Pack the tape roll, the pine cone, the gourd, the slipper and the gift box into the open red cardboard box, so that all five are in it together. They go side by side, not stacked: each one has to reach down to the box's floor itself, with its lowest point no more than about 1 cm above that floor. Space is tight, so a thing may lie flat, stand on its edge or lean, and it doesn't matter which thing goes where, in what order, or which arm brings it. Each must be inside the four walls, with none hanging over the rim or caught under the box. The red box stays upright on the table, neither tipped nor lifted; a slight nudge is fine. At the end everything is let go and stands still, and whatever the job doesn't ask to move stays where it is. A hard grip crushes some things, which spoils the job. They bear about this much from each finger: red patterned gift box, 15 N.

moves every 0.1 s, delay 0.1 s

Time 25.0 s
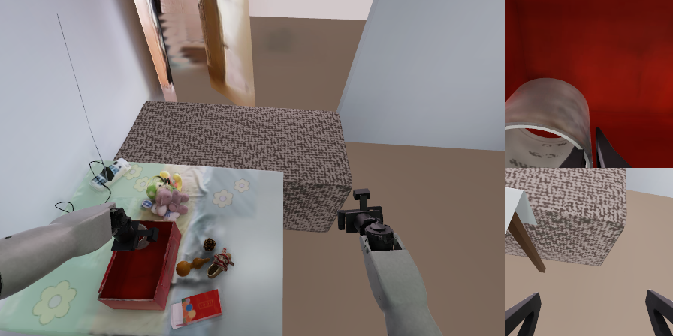C551 R590691358508565576599486502089e582651209 L396721337497600500504500400008e382596256 E500551

L502499500
hold
hold
hold
L500498500
L500498500
L500498500
L499498500
L499498500
hold
L500498500
L500498500
L500498500
L500498500
L499498500
L499498500
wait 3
L500509500500500500504
L499519500
L501525499
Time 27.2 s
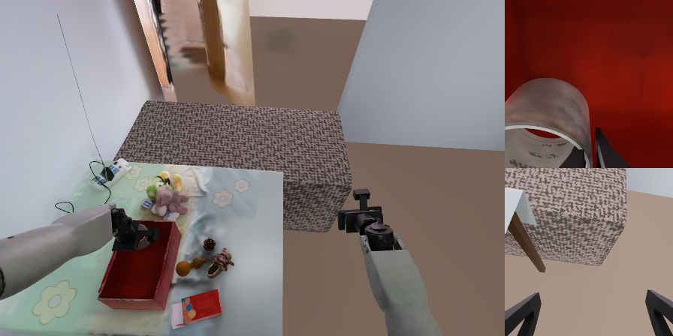C551 R590691358508565576599486502089e582651209 L396723338497600501504501400008e383597257 E500551

L505526498
L505526499
L504526499
L500520502
L497514504
